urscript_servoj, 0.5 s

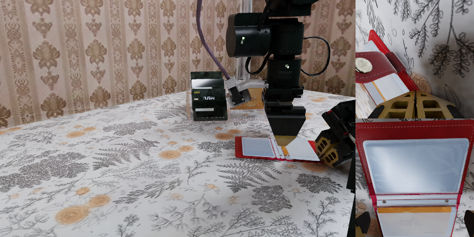R joints 54 127 100 -64 0 19, 244 35 41, -2 -2 -100, 58 -82 0, 93. L joints -77 97 38 -10 -34 36, 156 26 13, 61 -18 -77, -74 22 -63, 0. Camera -8 536 228, 69 -65 -30, -69 -73 0
servoj([0.9509, 2.2191, 1.7519, -1.1224, -0.0036, 0.3335]) # right
rq_move(2) # right
servoj([-1.3522, 1.6857, 0.6633, -0.1710, -0.5895, 0.6206]) # left
rq_move(255) # left

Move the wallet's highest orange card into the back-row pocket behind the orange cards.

servoj([0.9578, 2.2166, 1.6787, -1.0449, -0.0090, 0.3492]) # right
rq_move(0) # right
servoj([-1.3532, 1.7006, 0.6610, -0.1865, -0.5792, 0.6146]) # left
